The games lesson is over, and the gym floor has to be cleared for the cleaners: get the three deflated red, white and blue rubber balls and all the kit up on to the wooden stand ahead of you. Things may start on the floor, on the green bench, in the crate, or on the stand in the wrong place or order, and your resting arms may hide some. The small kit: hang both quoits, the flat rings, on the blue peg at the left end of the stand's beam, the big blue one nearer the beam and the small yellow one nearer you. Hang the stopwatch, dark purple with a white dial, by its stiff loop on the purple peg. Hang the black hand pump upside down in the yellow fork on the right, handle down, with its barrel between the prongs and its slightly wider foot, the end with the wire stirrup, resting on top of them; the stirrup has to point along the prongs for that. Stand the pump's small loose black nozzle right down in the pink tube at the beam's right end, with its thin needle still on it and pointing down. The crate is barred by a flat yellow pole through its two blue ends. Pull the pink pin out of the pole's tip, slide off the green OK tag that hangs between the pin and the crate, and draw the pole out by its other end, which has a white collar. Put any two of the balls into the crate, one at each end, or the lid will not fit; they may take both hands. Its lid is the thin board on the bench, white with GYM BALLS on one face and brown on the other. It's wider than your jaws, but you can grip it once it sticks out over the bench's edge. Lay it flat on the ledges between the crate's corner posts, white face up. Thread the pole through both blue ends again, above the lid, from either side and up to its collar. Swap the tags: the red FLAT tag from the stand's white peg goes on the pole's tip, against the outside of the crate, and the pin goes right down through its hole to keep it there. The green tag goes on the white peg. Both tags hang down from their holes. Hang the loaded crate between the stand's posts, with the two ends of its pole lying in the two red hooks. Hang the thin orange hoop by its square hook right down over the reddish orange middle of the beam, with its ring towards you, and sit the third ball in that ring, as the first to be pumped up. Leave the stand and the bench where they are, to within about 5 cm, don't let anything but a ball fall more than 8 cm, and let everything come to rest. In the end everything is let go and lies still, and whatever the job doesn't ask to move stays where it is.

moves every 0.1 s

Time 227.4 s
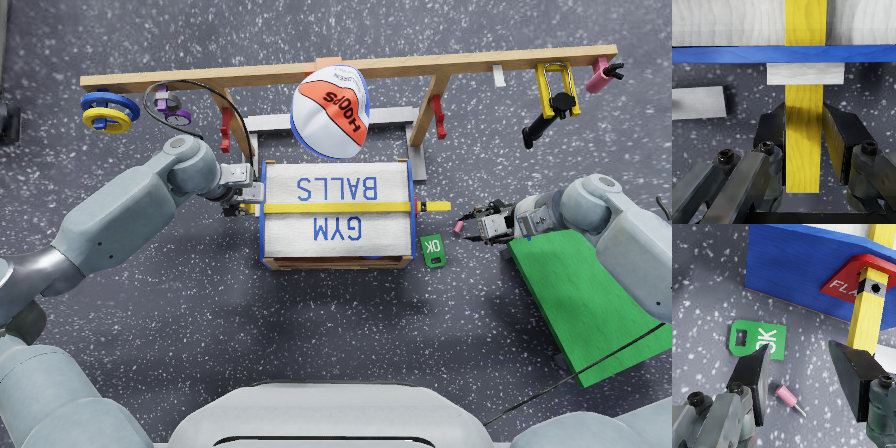C577 R566758306450587506466474590040e630645229 L443767319517599500503500400022e378663251

R500505489508490486500
R497505491507489486500
R498505492507489486500
R498505493508490487500e500503495
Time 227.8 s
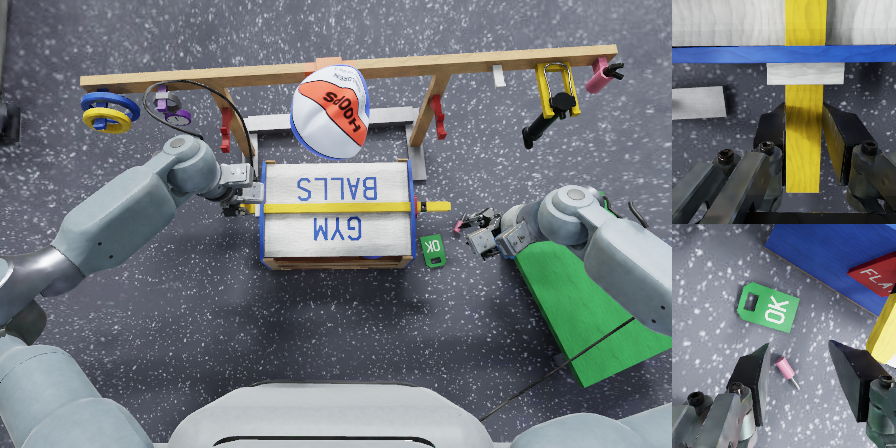C577 R567760303469594511447473581040e631643228 L443767319517599500503500400022e378663251

R499506492508490487500e500504495
R499508493507491486500
R499510494507491486500
R497516496507490486500
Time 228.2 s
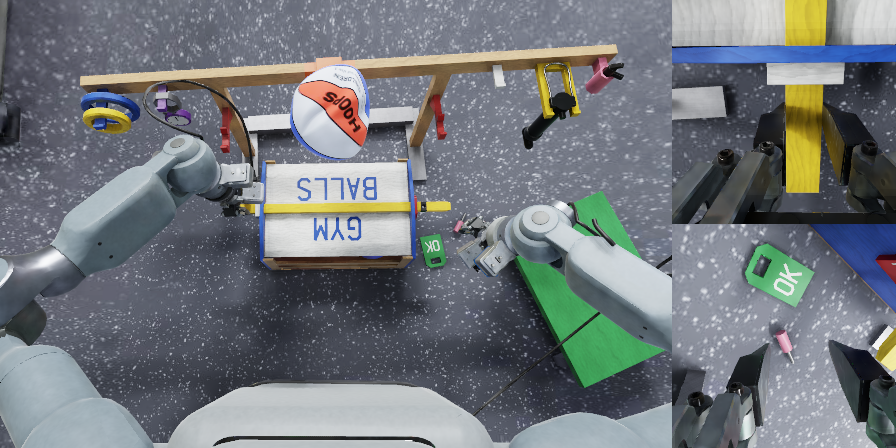C577 R569764303488597521432477569040e630646228 L443767319517599500503500400022e378663251

R499521498506491485500
R500527502506492485500
R502531506507493485500
R504535507506494485500
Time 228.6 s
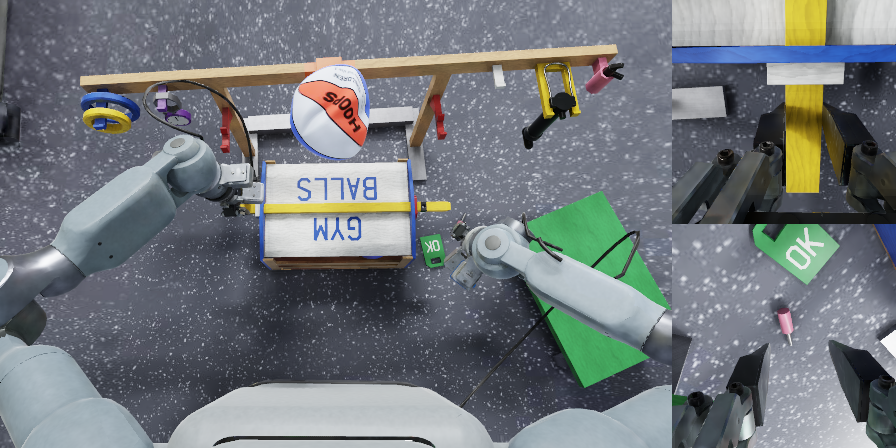C577 R570774306507594532420486558040e625654234 L443767319517599500503500400022e378663251

R504536507505495486500
R505535509505495486500
R507534509505496487500
R505523503503498492500e486520505
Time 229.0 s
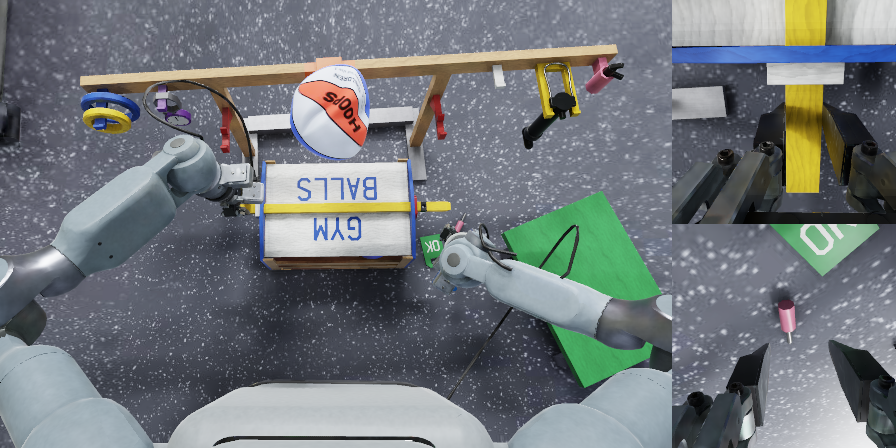C577 R571786311521589541414496552040e617665240 L443767319517599500503500400022e378663251

R507519502501499495500e490515501
R507518506501499496500
R505517508501499497500
R504515505
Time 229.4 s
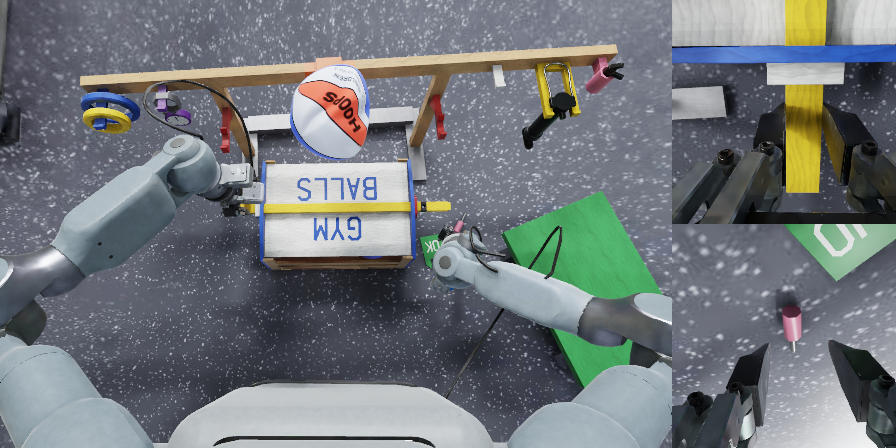C577 R573793313524587543414499550040e614670242 L443767319517599500503500400022e378663251

R504513503
R504510502
R504509501
R503508501
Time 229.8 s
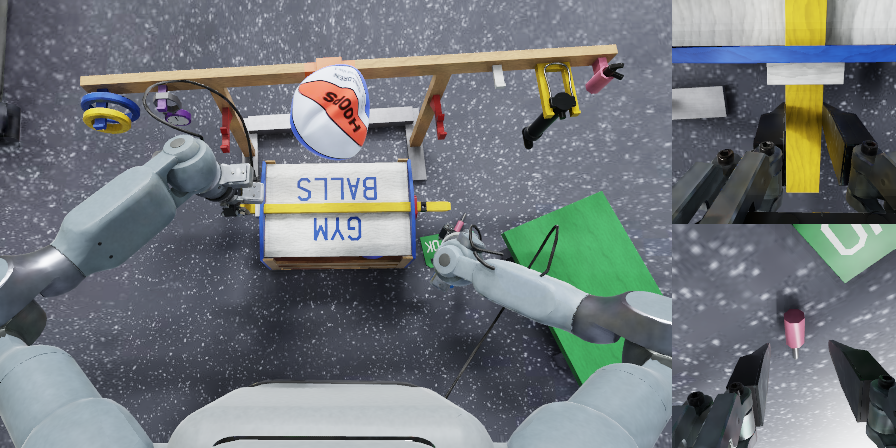C577 R574796315525587543414499550040e612671242 L443767319517599500503500400022e378663251

R502508501
R502508502
R502507501
R501504500
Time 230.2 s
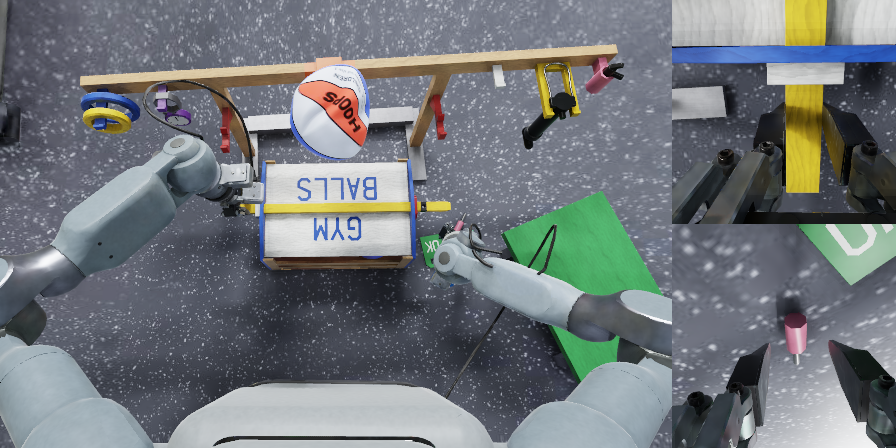C577 R575798316525587543414499550040e611672243 L443767319517599500503500400022e378663251

R500502499
R499502499
hold
hold
hold
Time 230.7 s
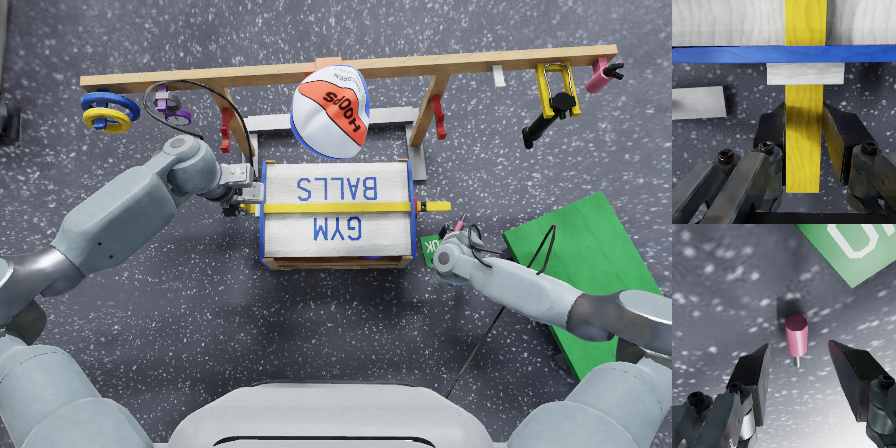C577 R575799316525587543414500550040e611673243 L443767319517599500503500400022e378663251

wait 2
R502506502
R503512505500499499500
R505514506
R506515505
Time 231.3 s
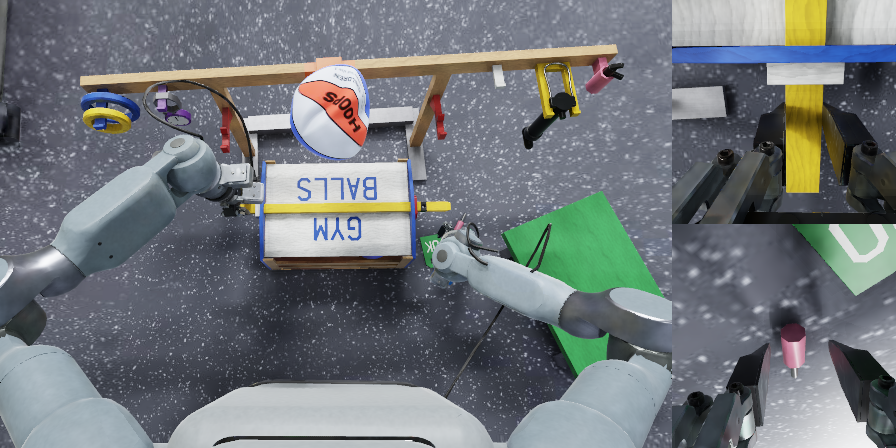C577 R575803318525587543413500549040e608675244 L443767319517599500503500400022e378663251

R506509502500500500467
R504504499500500500467
R502500499500500499477
R501500500500500499492
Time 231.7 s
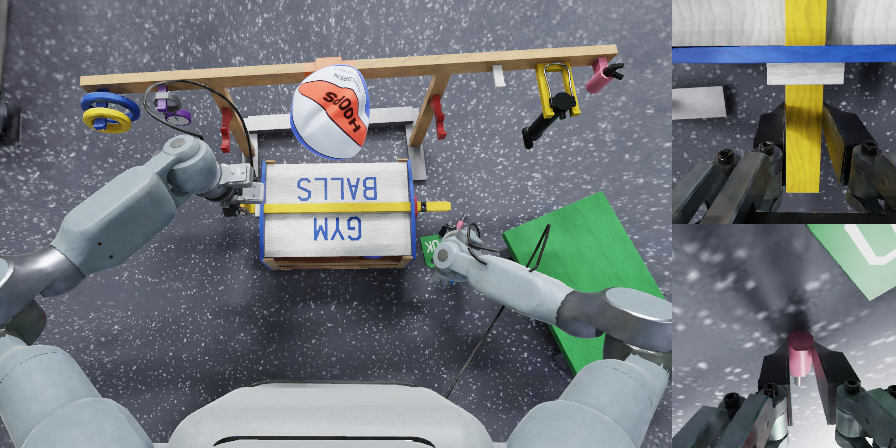C577 R577805318525587543413500549016e608675244 L443767319517599500503500400022e378663251

R500500500500500500492
R500500500500500500492
R500493500
R500485500
R500479501
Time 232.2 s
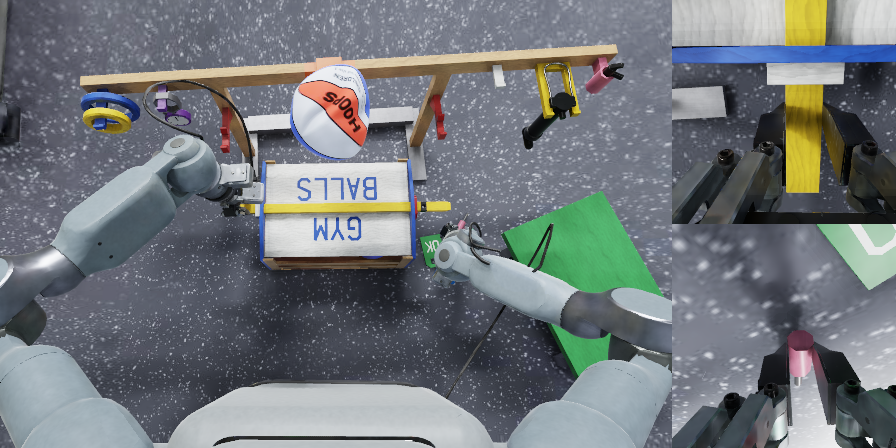C577 R577802318525587543413501550016e609674244 L443767319517599500503500400022e378663251

R498478502
R498480502
R498481503
R499488502
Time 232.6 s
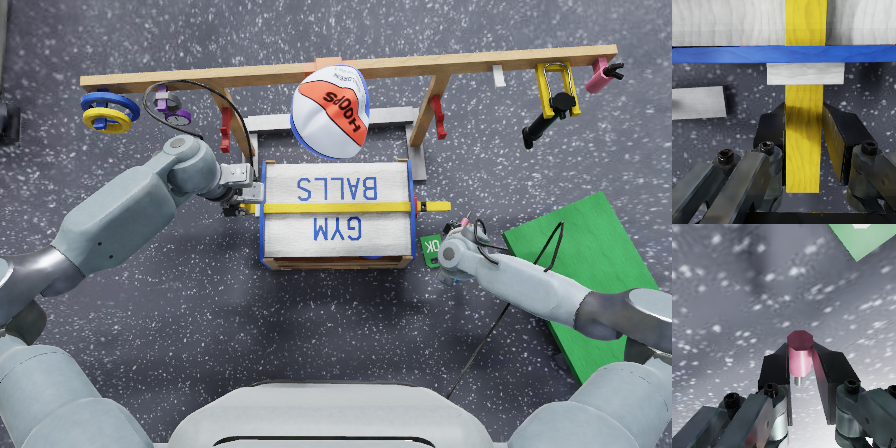C577 R577795318525587543413501549016e613670243 L443767319517599500503500400022e378663251

R498494502
R499498501
R500498502
R500499502
R501499502
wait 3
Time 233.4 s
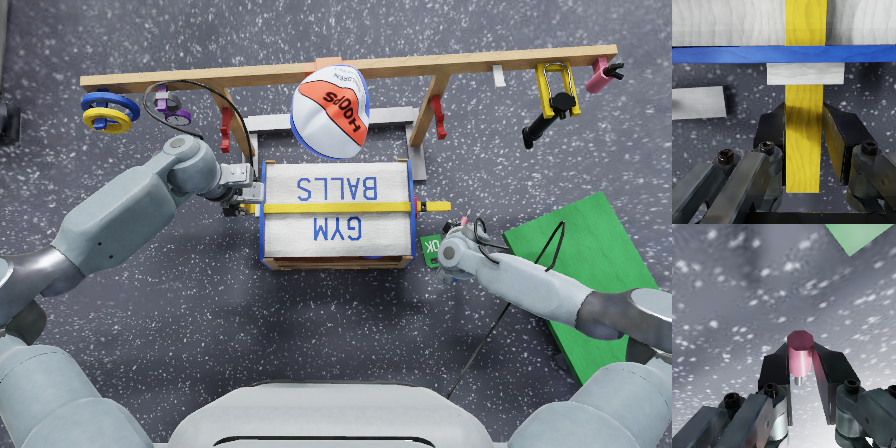C577 R577794318525587543413500549016e613669243 L443767319517599500503500400022e378663251

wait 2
R496497492498503505490
R493494484496507510490
R489491479495509513490
R486491477495509514490
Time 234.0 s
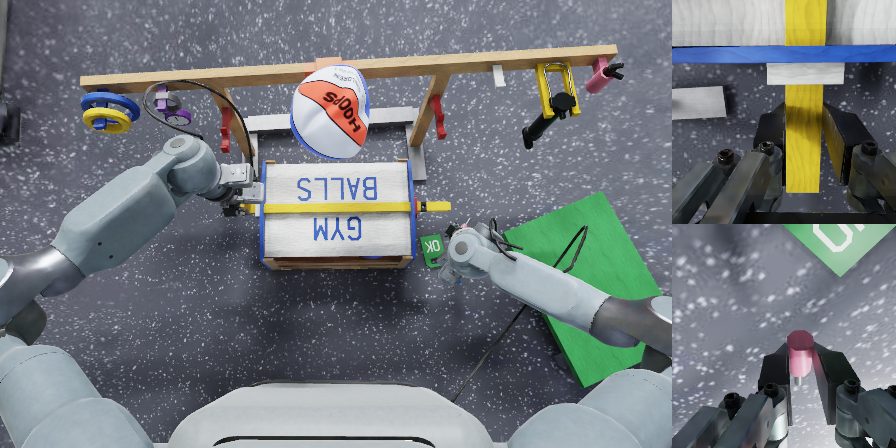C577 R574792311516592535420492559016e617666239 L443767319517599500503500400022e378663251

R486490477495510515490
R487491476494510515490
R488490477495509515490
R488490477495510515490
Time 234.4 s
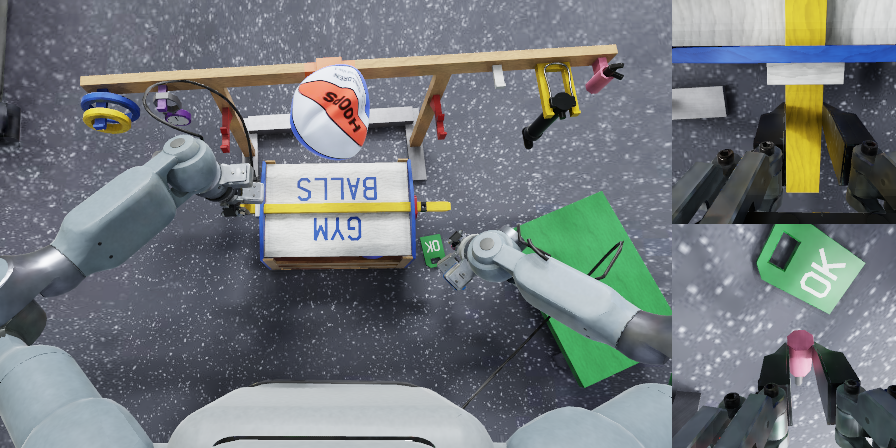C577 R570788302500597526433481571016e623661232 L443767319517599500503500400022e378663251

R488490479494510514490
R487489483494510514490
R487487488495510514490
R488487490495510514490
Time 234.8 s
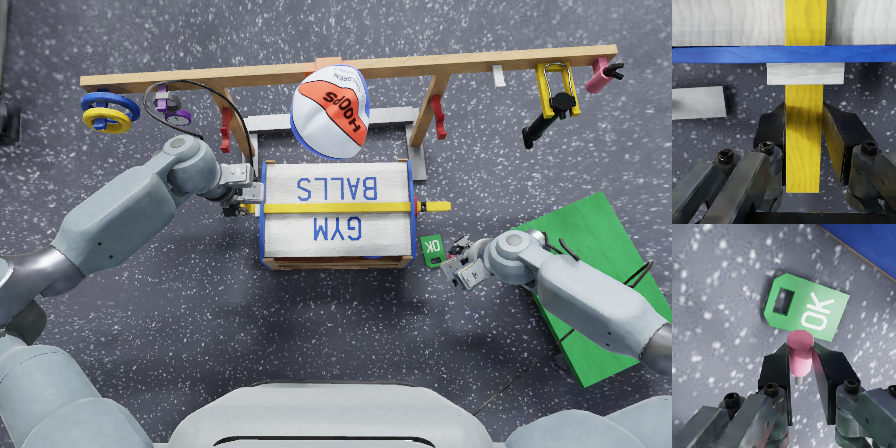C577 R565783295483597518449476583016e626656227 L443767319517599500503500400022e378663251

R488485495494510514490
R489485498494510514490
R490485502495511514490
R491486501494511513490
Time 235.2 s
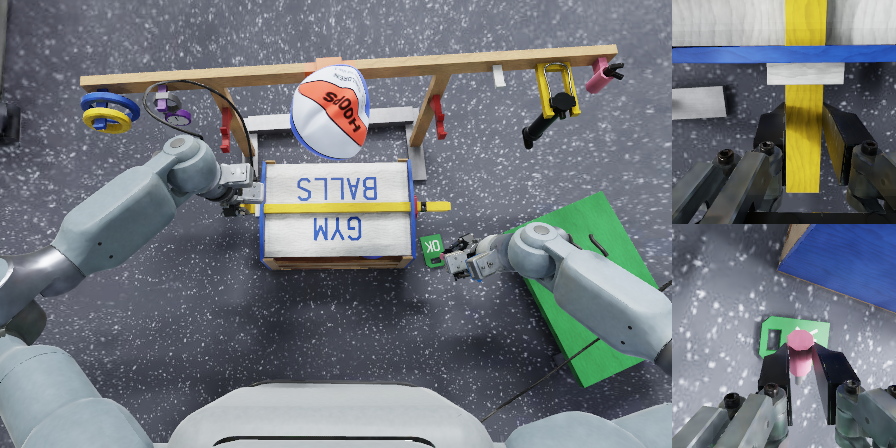C577 R559776294465593513468475591015e628653224 L443767319517599500503500400022e378663251

R490485501494510513490
R490485502494510514490
R491485504494510514490
R492484506494510514490
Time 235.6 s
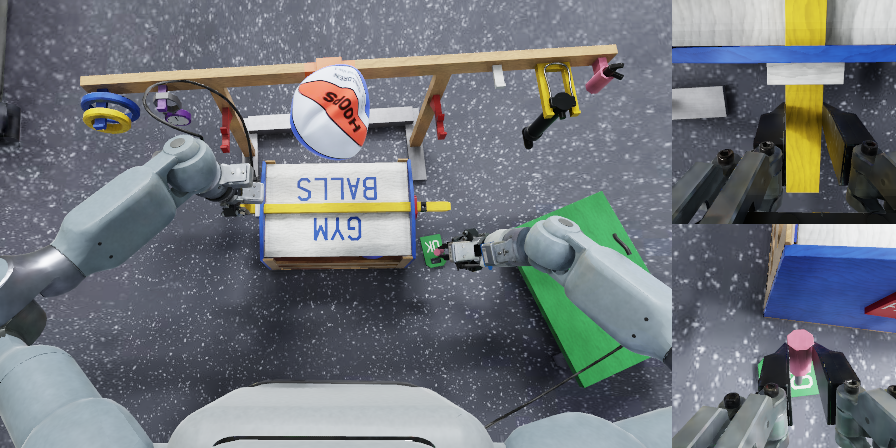C577 R554770295449585511485478596015e629652223 L443767319517599500503500400022e378663251

R492482511495510514490e499505495
R493482515495510514490e498507496
R492480521496510515490
R493479525496509515490
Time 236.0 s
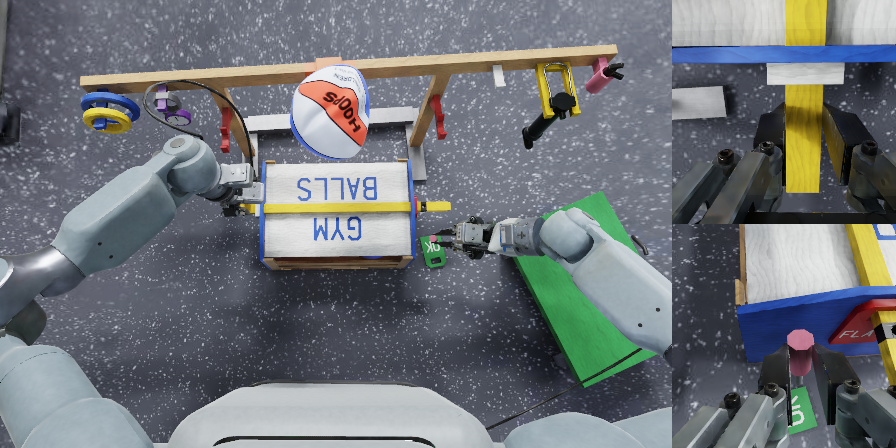C577 R549760303431571514505486599015e628654223 L443767319517599500503500400022e378663251

R494478528496509515490
R495477531497509516490
R495478531497508515490
R495481531496508514490
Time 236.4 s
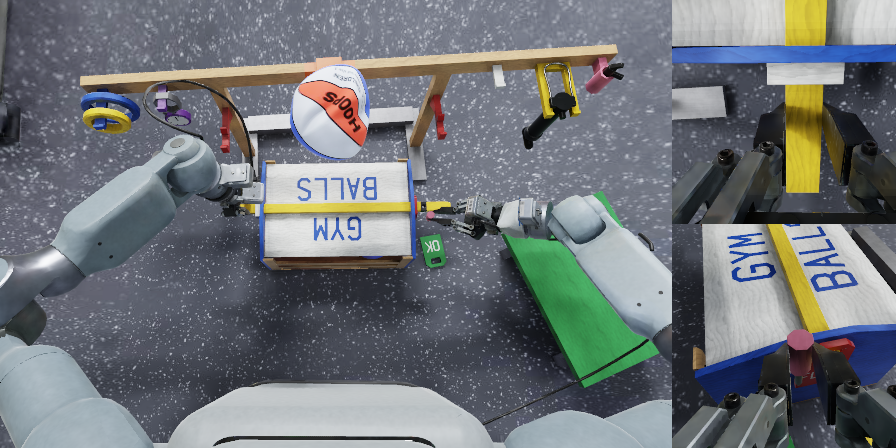C577 R546750314419555519520495598015e626659226 L443767319517599500503500400022e378663251

R497491523498505508490
R500502512
R499504507
R498503506500500501490
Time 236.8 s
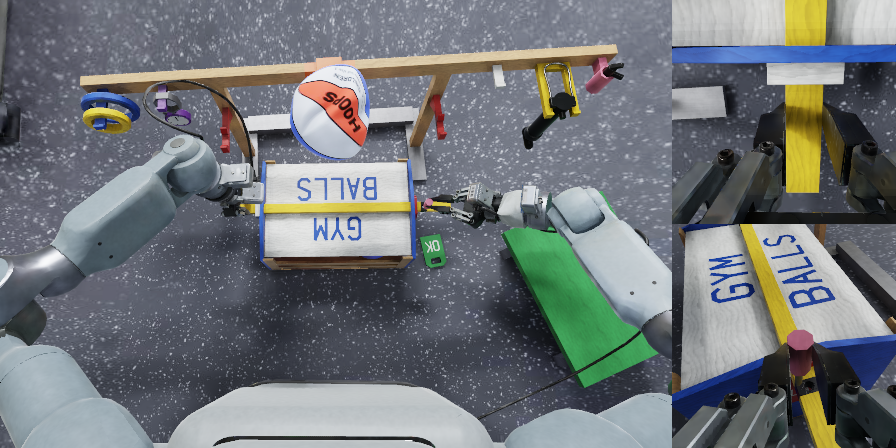C577 R545749320417551521523497597015e623662228 L443767319517599500503500400022e378663251

R498504506
R499504506
R499502504
R499502501
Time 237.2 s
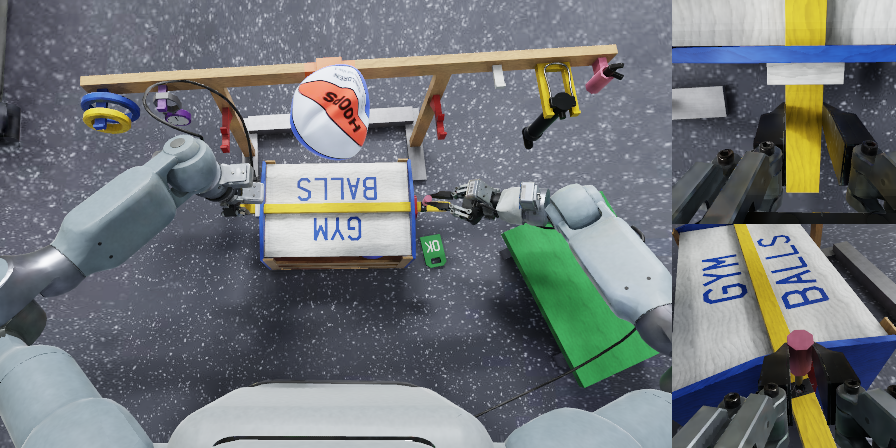C577 R545750322417551521523497597015e622664230 L443767319517599500503500400022e378663251

hold
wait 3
R500504500
R501506500499500501490
R501506500
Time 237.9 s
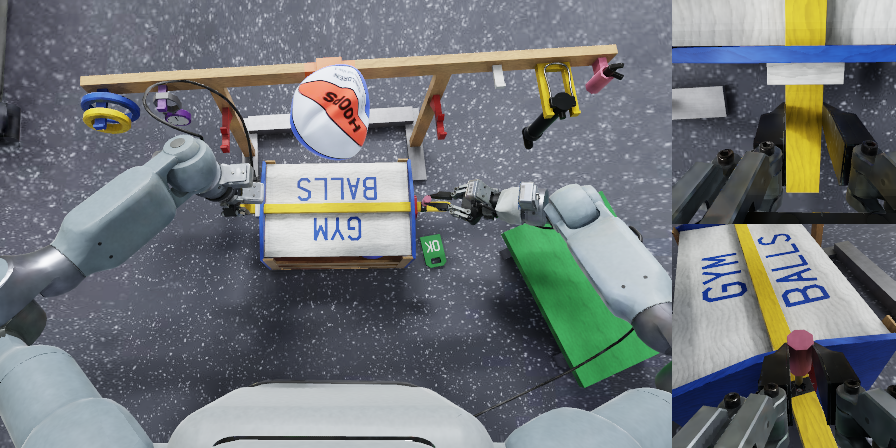C577 R545751322416550521523498597015e621665231 L443767319517599500503500400022e378663251

R501507500
R500507500
R500508499
R499506499
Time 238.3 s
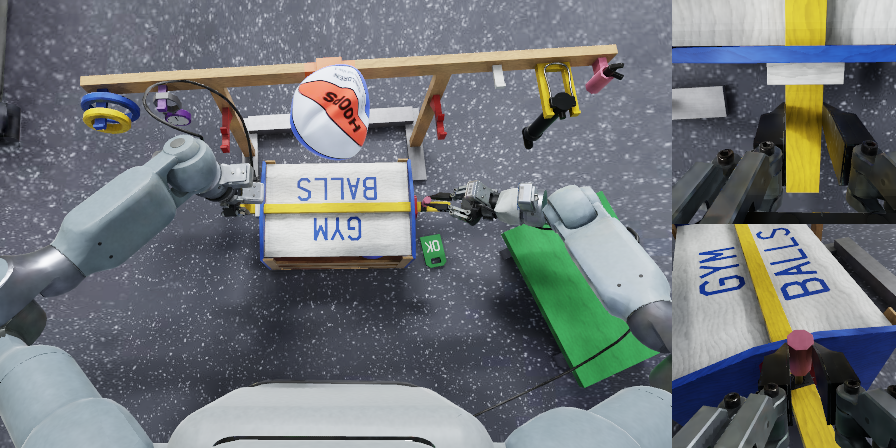C577 R545754322416550521523498597015e620666231 L443767319517599500503500400022e378663251

R499502500
R499501500
hold
R499505499
R499507499
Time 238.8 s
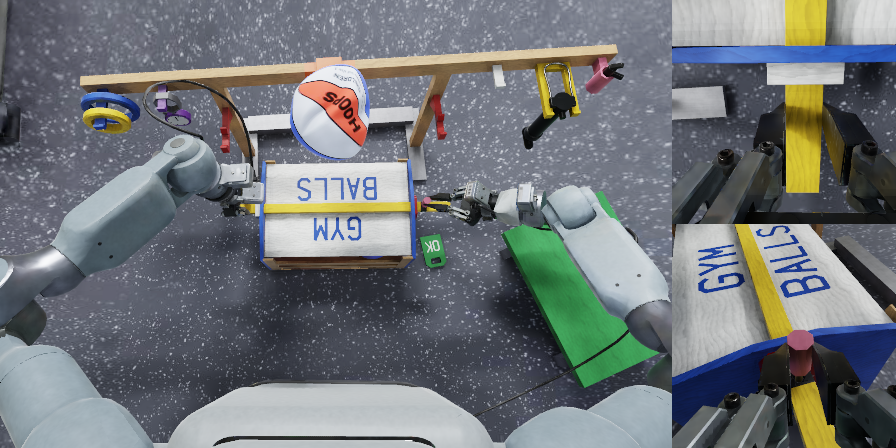C577 R545755322416550521523498597015e620667232 L443767319517599500503500400022e378663251

R499508500
R499508500
R499508500
R499508499
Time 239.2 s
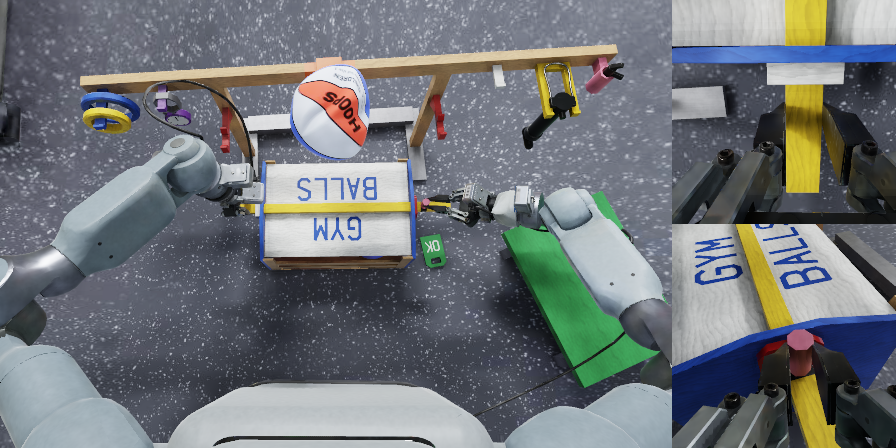C577 R545758322416550521523498597015e618669232 L443767319517599500503500400022e378663251

R499506499
R499503500
R499502500
R499502500
R499502500
R499502500
R499502500
R499502500
R499502500
R499502500
R499502500
R499502500
R499502500
R499502500
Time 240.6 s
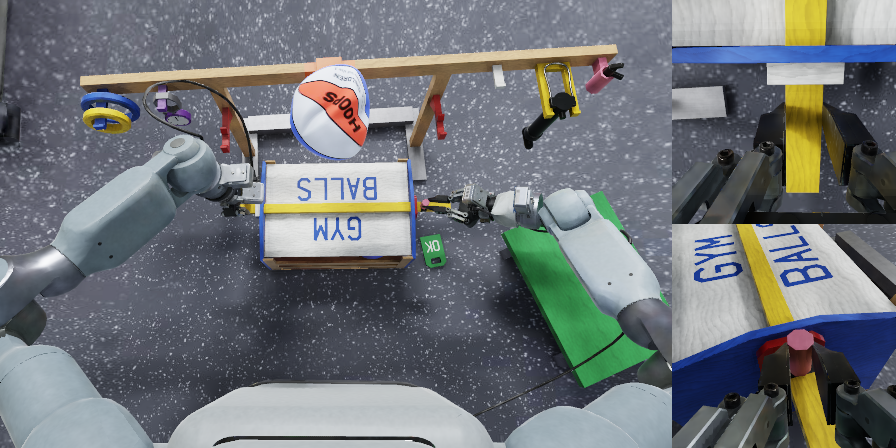C577 R545759322416550521523498597015e618669233 L443767319517599500503500400022e378663251

R499502500500501500520
R499502500500501500520
R499502498499500500516
hold
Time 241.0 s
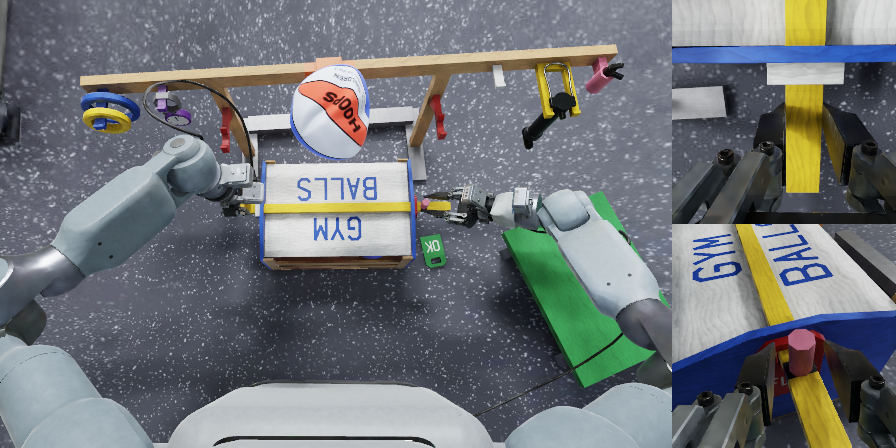C577 R545759322416550521523498597034e618669232 L443767319517599500503500400022e378663251

hold
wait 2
R510494498
R519489496
R526485493
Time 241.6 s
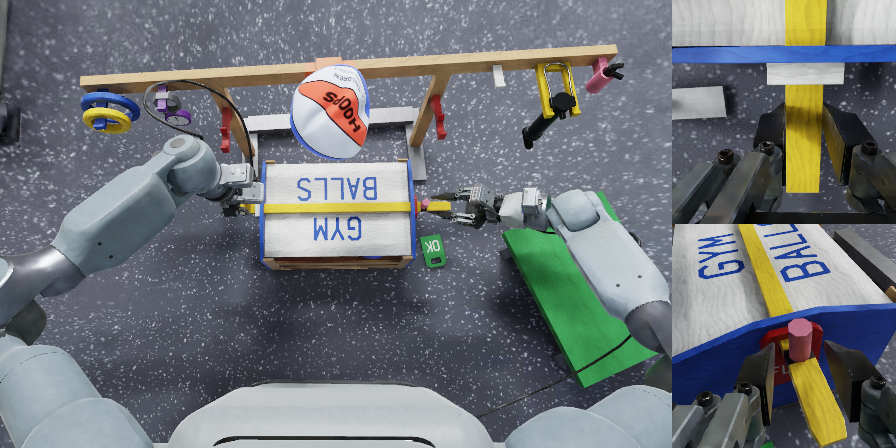C577 R549757321416551521524499597034e619667231 L443767319517599500503500400022e378663251

R527483491501500500500
R521490481503497497540
R513497473505494495540
R503503467506492494532
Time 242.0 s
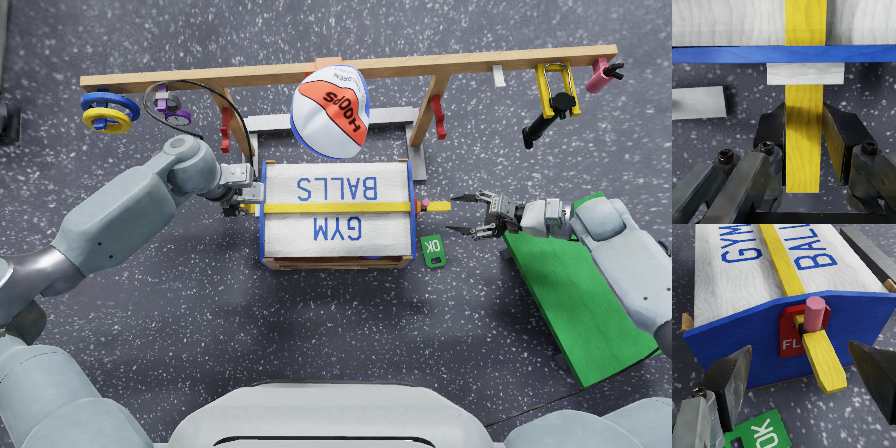C577 R558753313418554520518492598069e625660225 L443767319517599500503500400022e378663251

R499508464506492494513
R497509465507490493500
R498509468509488491500
R497505479510487490500
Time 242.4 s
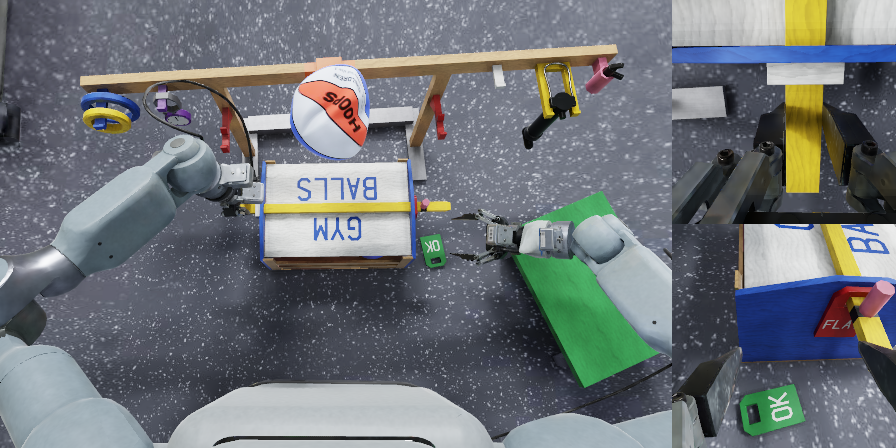C577 R559757302422561516505480598077e628654221 L443767319517599500503500400022e378663251

R497504485510488490500e503495491
R497502492510488491500e502497492
R498501494510488491500
R498500497511488490500
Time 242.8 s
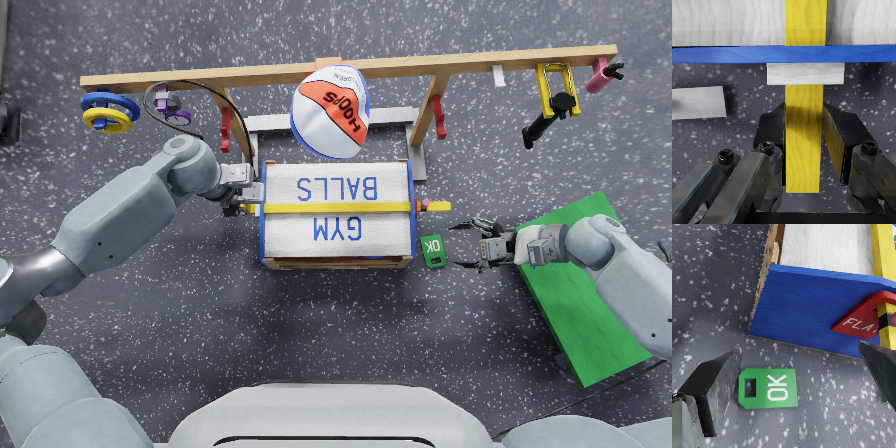C577 R559760297430570512483467593077e629652218 L443767319517599500503500400022e378663251

R498500496511488490500
R498501496511489491500
R498502496511489491500
R498502495510488490500
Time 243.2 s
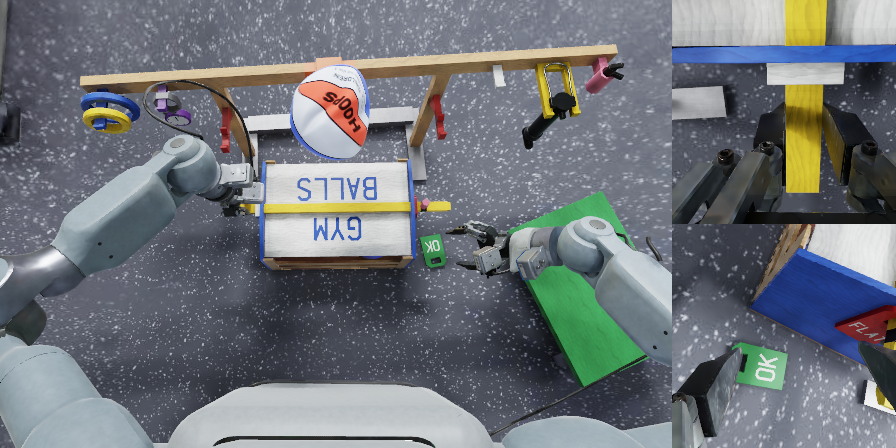C577 R560761296440579514460456580077e631649217 L443767319517599500503500400022e378663251

R498502495510488490500
R498502495511488490500
R498504493510488490500
R497505493510488491500
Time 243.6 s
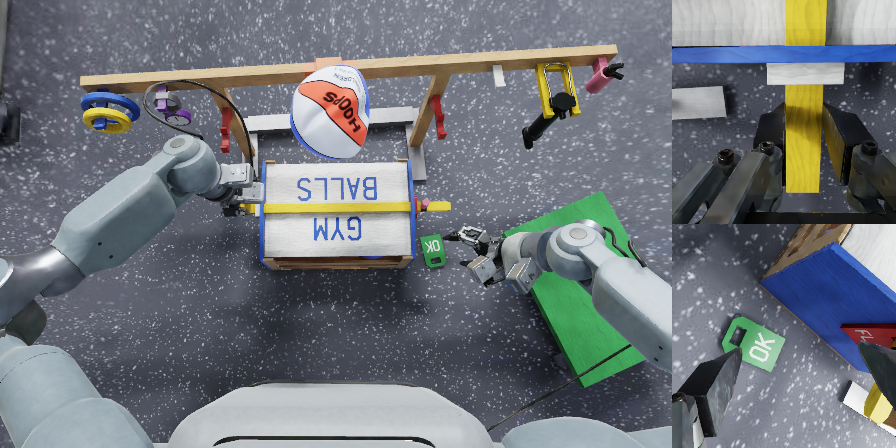C577 R560763295449585517442452566077e632647215 L443767319517599500503500400022e378663251

R498506494510488490500
R498509493509488490500
R496511495509488490500
R497514496508488489500
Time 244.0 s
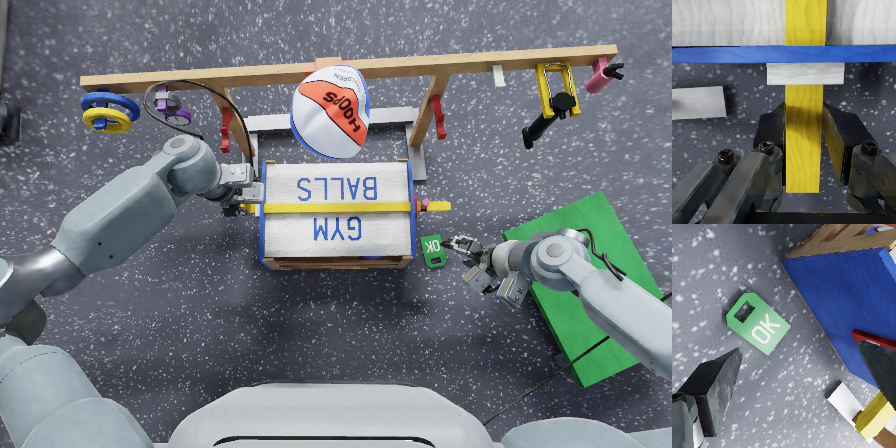C577 R561767294461589523422455544077e631647215 L443767319517599500503500400022e378663251

R496515496508488490500
R497517497508488490500
R497518496508488489500
R497518496508488489500
